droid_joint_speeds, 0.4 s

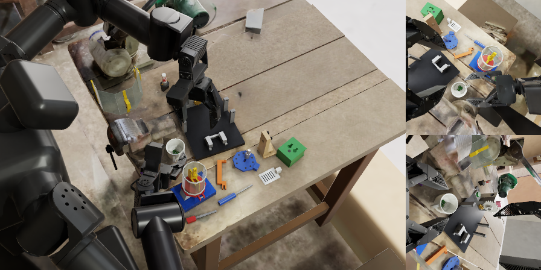R joints -45 -61 85 -137 -60 15 -33, 359 1 62, 62 61 -49, 70 -71 0, 68. L joints -99 29 -95 -96 15 13 -76, 451 -12 172, -6 -23 -97, -61 78 -15, 84. Camera 103 -640 1211, 27 47 -84, 87 -49 0

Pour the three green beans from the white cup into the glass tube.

[0.01, 0.05, 0.01, 0.08, 0.03, -0.02, 0.02, 0.34, 0.00, 0.00, 0.00, 0.00, 0.00, 0.00, 0.00, 0.18]
